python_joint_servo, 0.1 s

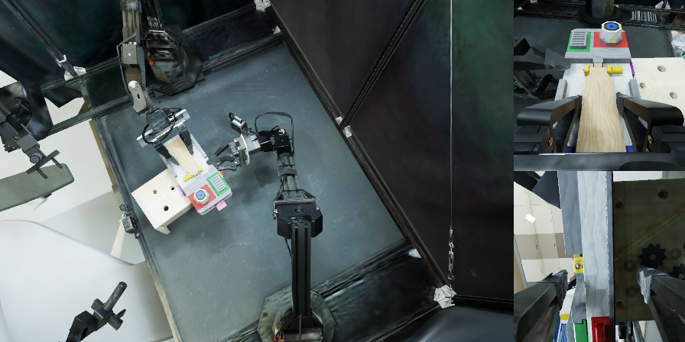R joints -23 49 -18 82 104 -33, -23 30 136, -100 9 1, -1 -1 -100, 54. L joints -28 -13 46 83 31 -104, -83 78 164, 13 -84 -52, -99 -16 1, 41. Camera -40 -298 1037, 13 27 -95, 90 -44 0
right.servo_j([-0.401, 0.864, -0.316, 1.425, 1.818, -0.568])
right.gripper.move(0.054)
left.servo_j([-0.493, -0.219, 0.809, 1.448, 0.543, -1.821])
left.gripper.move(0.041)

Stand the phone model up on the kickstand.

right.servo_j([-0.390, 0.840, -0.303, 1.442, 1.811, -0.584])
right.gripper.move(0.052)
left.servo_j([-0.505, -0.219, 0.824, 1.440, 0.553, -1.825])
left.gripper.move(0.000)
